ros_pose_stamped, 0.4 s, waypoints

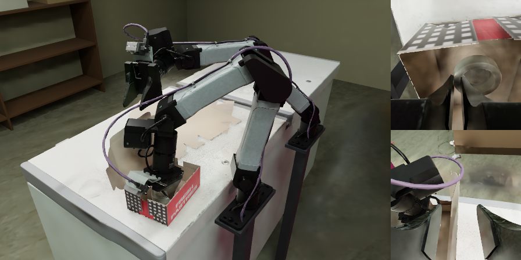R 312 334 275, -21 97 -13, 98 20 -6, 49. L 170 371 50, -4 24 -97, 100 6 -2, 9. Camera -284 844 651, 52 -68 -52, -80 -60 0
right_pose: {position: {x: 0.3121, y: 0.3339, z: 0.2745}, orientation: {x: -0.488, y: -0.571, z: -0.400, w: 0.525}}
right_gripper: {position: 0.0491}
left_pose: {position: {x: 0.1703, y: 0.3712, z: 0.0500}, orientation: {x: -0.680, y: -0.723, z: -0.075, w: 0.098}}
left_gripper: {position: 0.0090}

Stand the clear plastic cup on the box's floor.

right_pose: {position: {x: 0.3121, y: 0.3338, z: 0.2740}, orientation: {x: -0.486, y: -0.571, z: -0.400, w: 0.527}}
right_gripper: {position: 0.0504}
left_pose: {position: {x: 0.1778, y: 0.3744, z: 0.0260}, orientation: {x: -0.682, y: -0.721, z: -0.081, w: 0.093}}
left_gripper: {position: 0.0043}
